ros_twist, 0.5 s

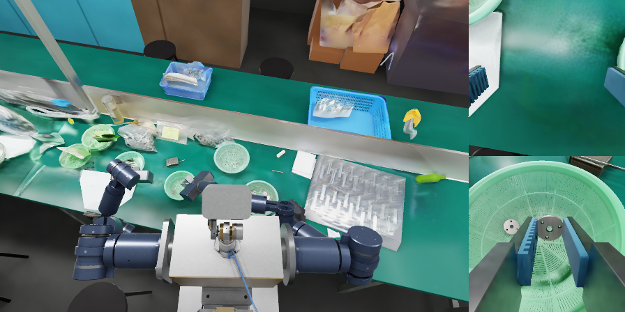R 411 230 79, 41 62 -67, 81 -59 -5, 20. L 390 429 126, 27 -1 -96, 0 -100 1, 92. Camera -175 -12 1285, 53 0 -85, 2 -100 1

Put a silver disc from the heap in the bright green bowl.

right_twist: {linear: {x: 0.008, y: 0.025, z: -0.079}, angular: {x: -0.02, y: -0.11, z: 0.11}}
right_gripper: {position: 0.018}
left_twist: {linear: {x: 0.000, y: 0.000, z: 0.000}, angular: {x: 0.00, y: 0.00, z: 0.00}}
left_gripper: {position: 0.092}
